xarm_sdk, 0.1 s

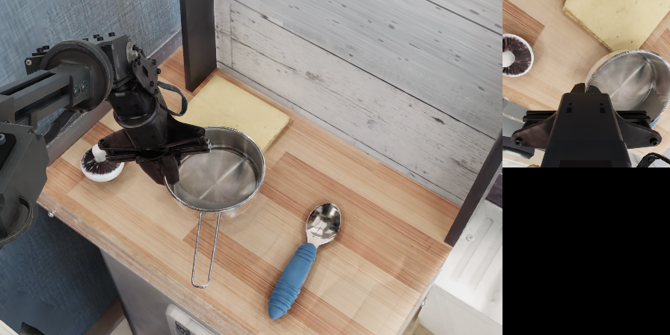R 275 111 60, 11 -14 -98, 59 -79 18, 5. Camera 28 -174 620, 44 33 -83, 59 -80 0
arm.set_servo_cartesian([275.1, 111.3, 59.6, 169.6, 0.0, 36.8])
arm.set_gripper_position(72)

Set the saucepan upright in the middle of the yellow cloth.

arm.set_servo_cartesian([299.1, 129.1, 60.3, 169.7, 0.3, 36.0])
arm.set_gripper_position(0)
